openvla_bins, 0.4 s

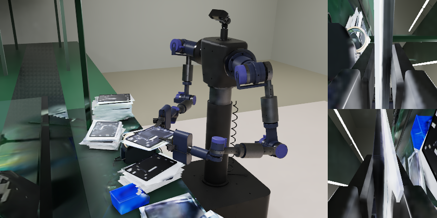R -42 103 1765, -37 33 -87, -2 93 36, 10. L -11 160 1604, -80 -20 57, 0 -95 -33, 11. Camera 930, 0 -94 -34

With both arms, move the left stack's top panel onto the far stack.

108 94 142 128 133 131 0 103 95 142 128 132 130 0
